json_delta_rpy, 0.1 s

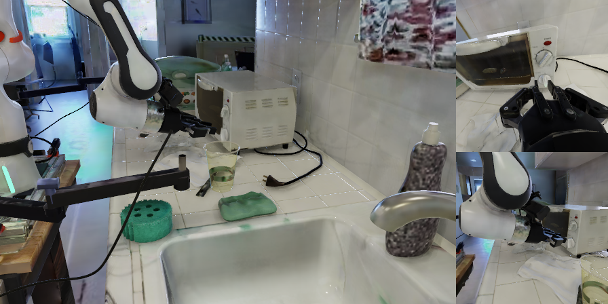R 554 -3 90, 91 28 -32, 24 -96 -17, 32. Camera 366 -1060 429, 21 91 -36, 97 -22 0

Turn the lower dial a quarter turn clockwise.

{"arm": {"position": {"x": 0.1, "y": 0.0, "z": -6.3}, "rotation": {"roll": -3.8, "pitch": -0.3, "yaw": 1.2}, "grip": 0.35}}
